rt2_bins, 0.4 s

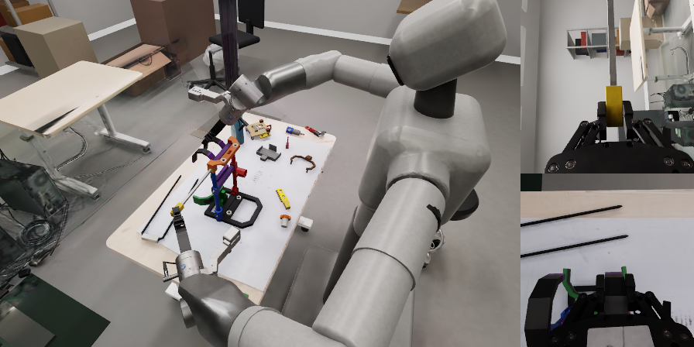R 590 2 270, 61 3 -79, 4 -100 -1, 20. L 494 292 255, 74 -67 1, 2 1 -100, 16. Camera 95 614 844, 32 -65 -69, -90 -44 0

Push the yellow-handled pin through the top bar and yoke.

0 126 127 128 128 128 128 255 128 128 128 128 128 128 255
